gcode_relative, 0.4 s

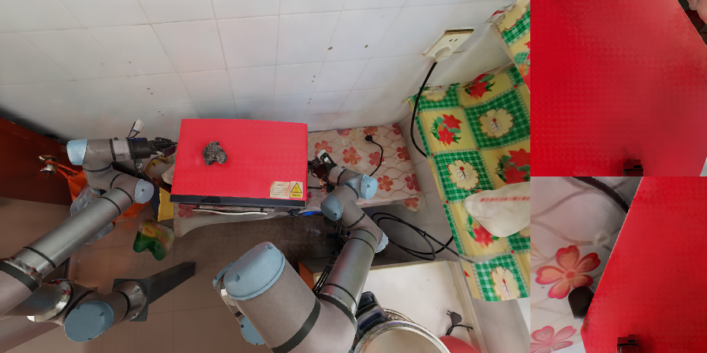R 597 -458 129, 51 56 -65, -33 83 46, 0. L 615 35 246, 32 -81 -49, 67 56 -49, 0. Camera 303 -291 976, 26 0 -97, 2 -100 1

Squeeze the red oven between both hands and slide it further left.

T1 G91 G1 X-0.1 Y-11.9 Z-2.2 A0.0 B0.0 C0.0 S0.3
T2 G91 G1 X0.3 Y10.5 Z-2.8
